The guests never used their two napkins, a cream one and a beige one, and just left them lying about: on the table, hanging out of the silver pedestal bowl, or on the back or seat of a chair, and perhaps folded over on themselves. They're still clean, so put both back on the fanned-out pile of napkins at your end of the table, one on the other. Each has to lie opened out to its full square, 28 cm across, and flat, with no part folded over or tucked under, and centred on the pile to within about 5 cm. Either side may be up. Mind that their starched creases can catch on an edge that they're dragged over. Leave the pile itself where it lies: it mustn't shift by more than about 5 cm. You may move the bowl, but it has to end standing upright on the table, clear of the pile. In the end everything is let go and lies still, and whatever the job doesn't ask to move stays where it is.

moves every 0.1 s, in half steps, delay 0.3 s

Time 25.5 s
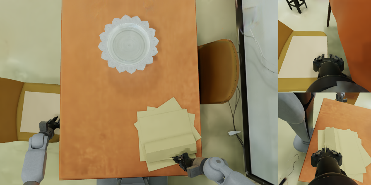C585 R556818187455589500481490598008e644697141 L379888244508588546600495492028e387758144

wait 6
R503502486496500498493
R506504472494500496493
R504504468494500498493
R502504470494502500493
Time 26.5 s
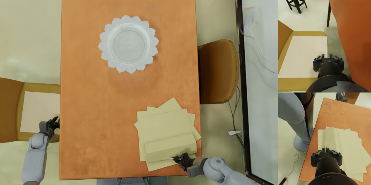C585 R557818187456590500481491598008e644697141 L379888244508588546600495492028e387758144

R501502484
R498498494
R498498498
hold
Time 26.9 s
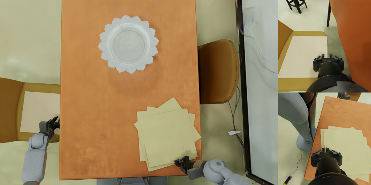C585 R558819182457590497482495598008e644697139 L379888244508588546600495492028e387758144

hold
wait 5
R498498500500500500520 L503512508
R500498500500500500520 L503524514500500502500
R510478501500500500516 L505536518500500504500
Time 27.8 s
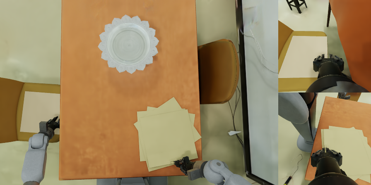C585 R558819181457590496482495598008e644697138 L379888244508588546600495492028e387759145

R520458503500500500505 L501542518500498506500
R541432515 L499536514
R564416522502504502500 L494526506
R591430540502510504500 L490512501498500502472
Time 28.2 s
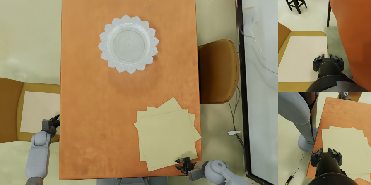C585 R559816180457590495481497598026e644698133 L380893248507588547600497492028e391762149

R608452549500514506500 L496504498498500502472
R624466554498516504500e494494476 L502502498498500500484
R624468554498514504500e500486498 L502502498500500500492
R624472548498512504500 L498488500500500500492
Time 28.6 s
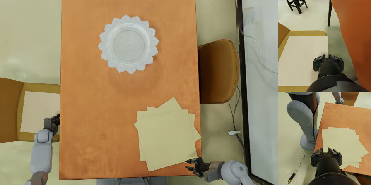C585 R570803182455589494482497598026e641701114 L380897250505588547600498493017e395764155

R620472548496514504500 L494474498500500500492
R603474541496512504500 L486456505
R587478538500510502500e508482528 L488450507
R558486526500508502500e508480522 L495458508
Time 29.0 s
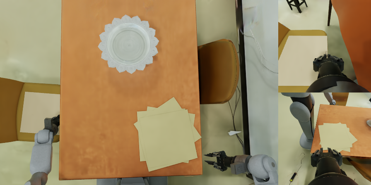C585 R596795193450586497492499600026e640700112 L380896249505589546600498493009e394763153

R537494513 L498470506
R516498505 L500484504
R506498504 L498494502
hold
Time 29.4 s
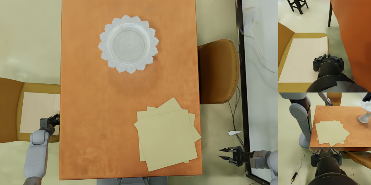C585 R611791199448585500498499600026e642699116 L377889249505589546600499493009e389760149

hold
hold
hold
hold
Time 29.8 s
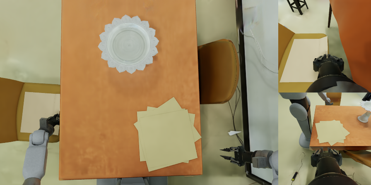C585 R612791199448585500498500600026e642698116 L377887249505588547600498493009e388759148

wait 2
L496476502
L496454502502498500492
L494418506504498502492
L502396504504498502492
L509380509508500501492
L517378511508500499492
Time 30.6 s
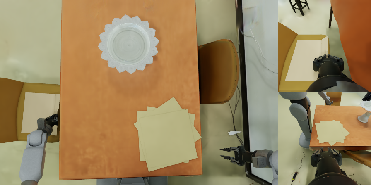C585 R612791199448585499498500600026e642698117 L375881249503588547600499495009e384756144

L524380506508498499492
L527378508510498499492
L542388503510500499492e458422477
L548394505510500499492e459416489
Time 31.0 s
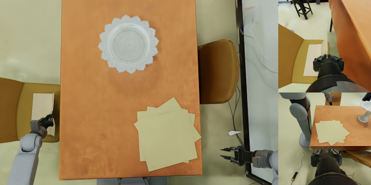C585 R612791199448585499498500600026e642698117 L374858249501587550600501498009e374744134

L566406501508502499492
L574416501508502499492
L578418503510502499492
L574416503510500499492e480442505
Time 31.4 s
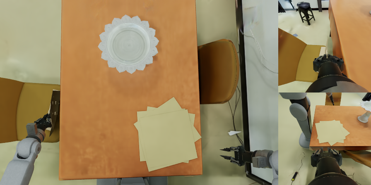C585 R612791199448585499498500600026e642698117 L380835250499583556600501501009e367729129

L566414501510500497492e477426512
L556414500510504497492
L548416499510502495492
L542412501510502495492
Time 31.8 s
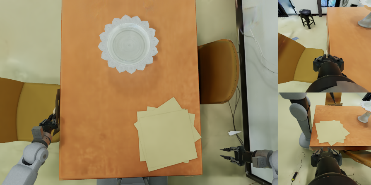C585 R612791199448585499498500600026e642698117 L394818250498579561600500503009e364720127

L542410501510502495492
L540410501510500495492
L542410501510500495492e506508472
L540410501510500495492e504500478
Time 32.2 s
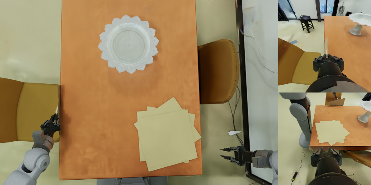C585 R612791199448585499498500600026e642698117 L402801250501575566600498502009e362712124

L542412499510502495492
L542412501512502495492
L560426502510500493492e495484510
L578438501510500493492e485464537
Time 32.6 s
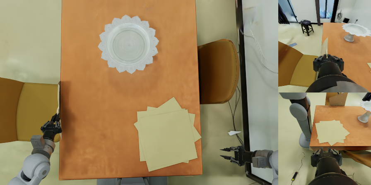C585 R612791199448585499498500600026e642698117 L410783250503571570600494502009e363714119

L596470497508502495492
L604494497506502494492
L610514494501506492492
L608522496500508494492
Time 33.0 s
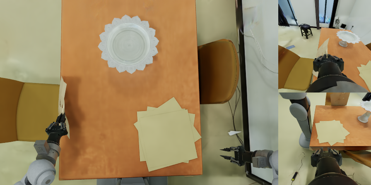C585 R612791199448585499498500600026e642698117 L422769251505566575599490502009e362709124

L606534495498510496492
L606542495496510496492
L596538495496510494492
L582530502500508496492
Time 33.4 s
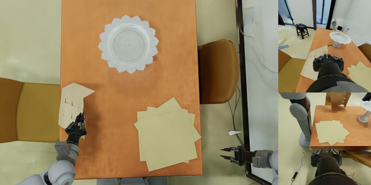C585 R612791199448585499498500600026e642698117 L445771251511563577599484499009e362688152

L554522504500506496492
L536516501
L512506505
L504500504
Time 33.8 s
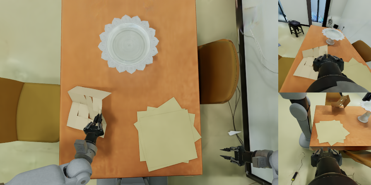C585 R612791199448585499498500600026e642698117 L463778250518564574598480493009e373678179

L496500504
L498500504
L498500502
hold
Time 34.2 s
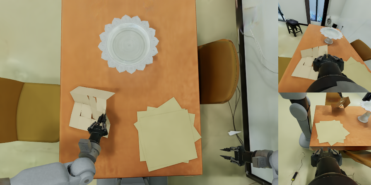C585 R612791199448585499498500600026e642698117 L467779250519564574598479492009e376679184

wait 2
L516506501490506501492
L534514500480512501492
L559514506470520502492
L573522505462524503492
L577516513466524500492
L575518511468524500492
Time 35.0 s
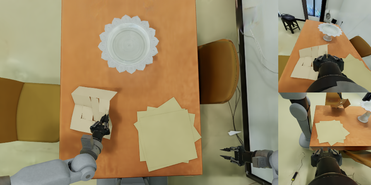C585 R612791199448585499498500600026e642698117 L472782248523573564597479489009e379677186

L575522507482522499492
L575520507494522498492
L572526491494522498492
L568520495498518498492
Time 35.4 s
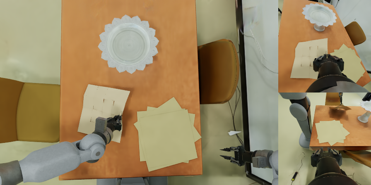C585 R612791199448585499498500600026e642698117 L488787248532586539594475477009e389673196

L548516497498512498492
L534510496498510498492
L514504501
L506500500
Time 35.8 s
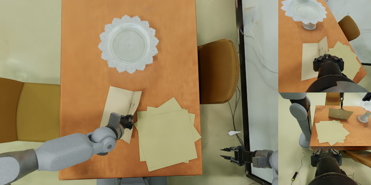C585 R612791199448585499498500600026e642698117 L502792247538587531590473464009e398675205

hold
hold
hold
L519508491498504498492
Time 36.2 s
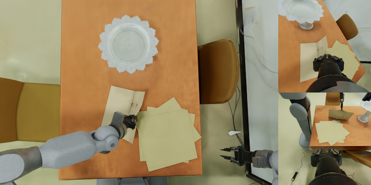C585 R612791199448585499498500600026e642698117 L505792247539587529588473462009e401676207

L539516483498506496492
L562528472498510494492
L578534467498514494492
L583534460498514494492
L581530460499512492492
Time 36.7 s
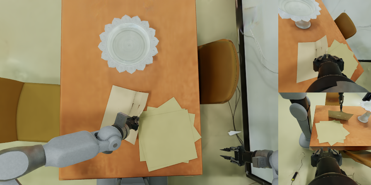C585 R612791199448585499498500600026e642698117 L511795244542587527586471459009e404678210

L579528452497510492492
L579526450498506494492
L579522448498504496492
L576522443498504496492
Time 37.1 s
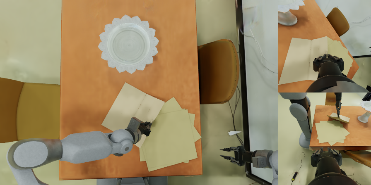C585 R612791199448585499498500600026e642698117 L528801236549585521580466451009e415685216

L574522443498504496492e569526517
L574522443498506496492e573526515
L572522445498506496492
L574524445498504496492
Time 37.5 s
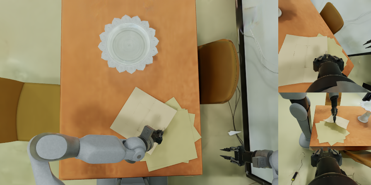C585 R612791199448585499498500600026e642698117 L544806224552583518577462449009e428693221

L576522445498504496492
L574520445498504496492
L567518453498502496492
L561518458498502496492
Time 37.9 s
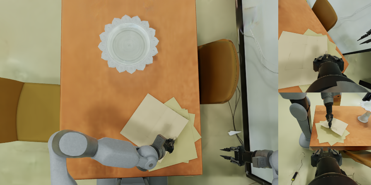C585 R612791199448585499498500600026e642698117 L560811212556582515574459447009e442700223

L540512473
L523508482
L512502495
L504502498
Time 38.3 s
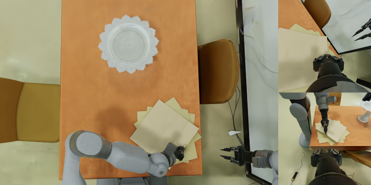C585 R612791199448585499498500600026e642698117 L573814202558581512572457445009e452710222

hold
hold
hold
L498512502500500500520
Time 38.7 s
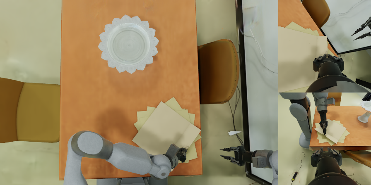C585 R612791199448585499498500600026e642698117 L575815201558580512572456446009e453716221

L498524500500500500520
L492502499500500500516
L488470499
L478428500
L462406503502500500500e465418514
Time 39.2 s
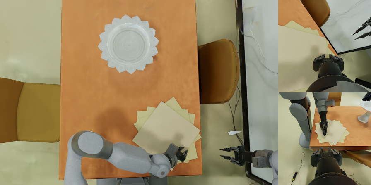C585 R612791199448585499498500600026e642698117 L575817201559580511571456446025e452715221

L435424523508494501500e451416509
L415450542514490501500
L399472549512486503500
L399474549512486503500
